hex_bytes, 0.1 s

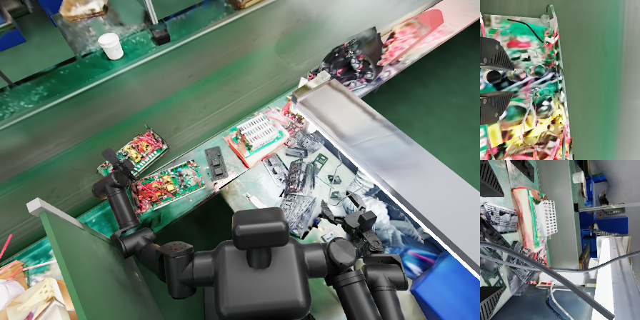R 344 1043 430, -35 26 90, 93 4 36, 108. L -620 1236 669, -39 79 47, 76 -1 65, 29. Camera 1278, -2 87 49, 100 2 0

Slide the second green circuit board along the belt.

80080080080080080000084B8727177FE81D7EFB96
